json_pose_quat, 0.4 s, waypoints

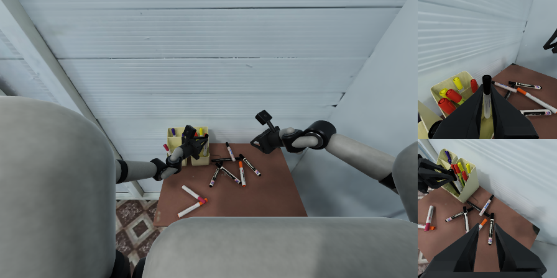R 505 -129 196, 55 45 -70, 63 -77 0, 30. L 559 80 151, 70 -70 -14, -71 -71 0, 13. Base. Camera 63 58 665, 70 0 -72, 0 -100 0
{"right": {"position": [0.505, -0.129, 0.196], "rotation": [0.130, -0.868, -0.311, -0.364], "gripper": 0.030}, "left": {"position": [0.559, 0.080, 0.151], "rotation": [0.250, 0.697, -0.288, 0.607], "gripper": 0.013}, "base": [0.000, 0.000, 0.000]}

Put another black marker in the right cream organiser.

{"right": {"gripper": 0.031}, "left": {"position": [0.556, 0.077, 0.123], "rotation": [0.253, 0.698, -0.288, 0.605], "gripper": 0.000}}
